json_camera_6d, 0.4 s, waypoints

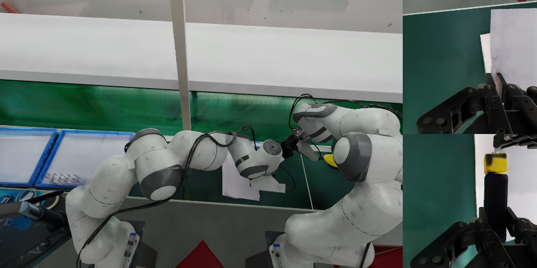R 360 123 1103, -63 62 47, -77 -41 -48, 29. L 284 242 1072, 7 56 82, -99 -8 14, 9. Camera 1091, 2 -55 -83
{"right": {"position": [0.360, 0.123, 1.103], "rotation": [0.104, 0.667, -0.737, -0.770, -0.415, -0.484], "gripper": 0.029}, "left": {"position": [0.284, 0.242, 1.072], "rotation": [-0.149, 0.821, -0.551, -0.986, -0.084, 0.141], "gripper": 0.009}}

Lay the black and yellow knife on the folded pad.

{"right": {"position": [0.361, 0.123, 1.101], "rotation": [0.102, 0.667, -0.738, -0.770, -0.417, -0.483], "gripper": 0.000}, "left": {"position": [0.280, 0.243, 1.070], "rotation": [-0.149, 0.820, -0.552, -0.987, -0.087, 0.138], "gripper": 0.000}}
